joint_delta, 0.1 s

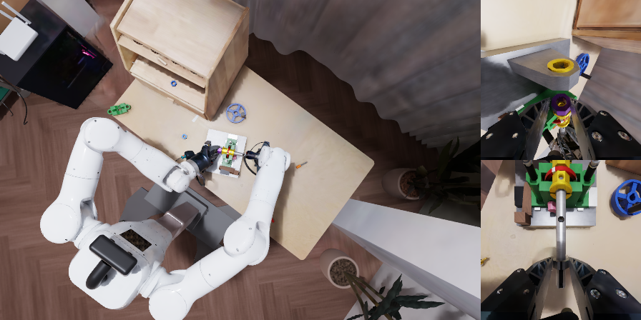R joints 13 -71 -57 -55 52 -11 60, 531 -176 98, -7 17 -98, 92 38 0, 26. L joints -2 -69 42 -112 98 -32 -56, 453 -5 99, 76 -20 -62, 65 27 71, 32. Camera 429 -148 1280, 4 3 -100, 58 -81 0

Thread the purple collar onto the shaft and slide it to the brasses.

R504499501491501507497474 L500500499501499499500498
